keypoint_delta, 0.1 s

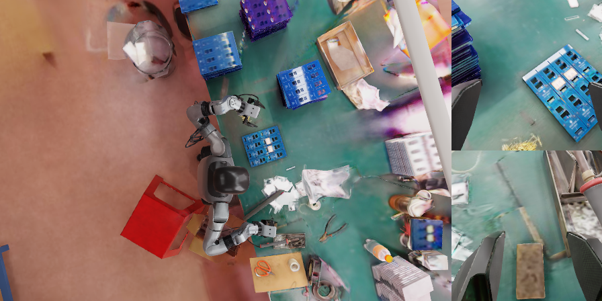R 159 1959 -359, 78 63 -8, -11 1 -99, 46. L 77 1781 164, 74 59 -32, -39 -1 -92, 82. Camera 2019, -4 100 1, 100 4 0

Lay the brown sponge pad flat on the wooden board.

R492516501499500497502500506 L500500500
